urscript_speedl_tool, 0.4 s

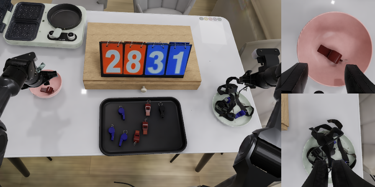R 462 641 415, 9 90 42, 99 -11 3, 3. L -317 756 433, -9 93 35, 94 -3 34, 42. Camera 869, 8 88 47, 100 -10 0

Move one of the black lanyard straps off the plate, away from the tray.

speedl(in_tool([0.169, 0.025, -0.179, -0.19, 0.65, 0.37]), a=5) # right
rq_move(255) # right
speedl(in_tool([0.006, 0.035, 0.031, 0.34, -0.05, -1.08]), a=5) # left
rq_move(126) # left
